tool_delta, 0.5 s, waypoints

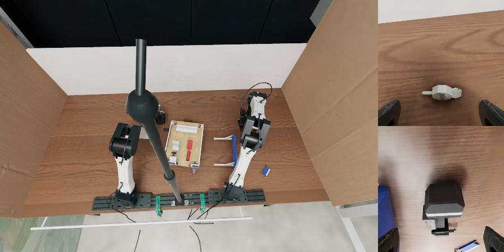R 356 924 521, 6 96 -27, 100 -4 8, 75. L -192 952 672, 15 45 88, 99 0 -17, 70. Camera 1010, 0 86 52, 100 0 0

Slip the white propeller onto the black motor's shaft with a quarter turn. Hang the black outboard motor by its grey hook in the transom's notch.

R502507511504497497500 L503501501500501500500
